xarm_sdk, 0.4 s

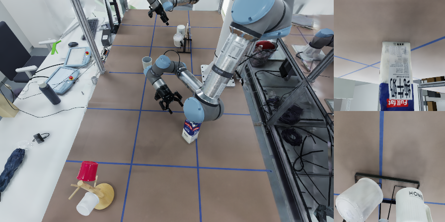R 430 -452 223, -59 1 -81, 4 -100 -4, 87. L 340 501 170, -61 68 -40, -74 -68 -4, 88. Camera 384 1125 1028, 2 -58 -81, -100 -4 0
right.set_servo_cartesian([429.6, -451.5, 222.5, -177.3, 35.9, 3.9])
right.set_gripper_position(845)
left.set_servo_cartesian([340.2, 500.7, 170.2, -175.0, 66.1, -42.9])
left.set_gripper_position(850)

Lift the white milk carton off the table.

right.set_servo_cartesian([456.2, -307.5, 265.9, -178.5, 7.8, 18.1])
right.set_gripper_position(850)
left.set_servo_cartesian([337.2, 494.1, 167.9, -176.5, 68.2, -45.4])
